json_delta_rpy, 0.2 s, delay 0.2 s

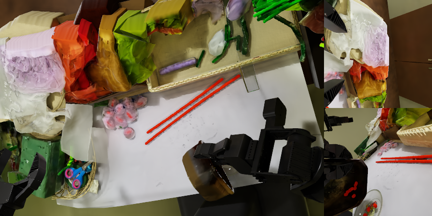R 260 -58 127, 6 90 -42, -69 -26 -67, 5. L 372 331 252, 79 -22 -58, -27 -96 -1, 94. Camera 394 -284 855, -1 37 -93, -24 -90 -36

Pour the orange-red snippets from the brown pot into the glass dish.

{"right": {"position": {"x": 1.8, "y": -3.4, "z": 0.0}, "rotation": {"roll": 2.0, "pitch": 1.0, "yaw": -0.1}, "grip": 0.00}}
